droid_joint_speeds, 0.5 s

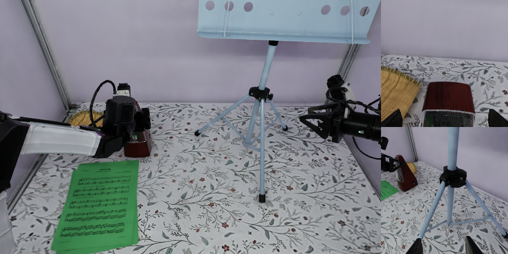R joints -2 71 51 -3 -47 -16, 359 -290 265, 66 70 -27, 72 -69 -1, 45. L joints -30 108 64 22 -33 -13, 493 218 169, 95 8 -30, 8 -100 1, 87. Camera -165 8 671, 76 2 -65, 2 -100 -1

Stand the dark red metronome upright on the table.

[0.00, 0.00, 0.00, 0.00, 0.00, 0.00, 0.52, 0.00, 0.00, 0.00, 0.00, 0.00, 0.00, 0.07]
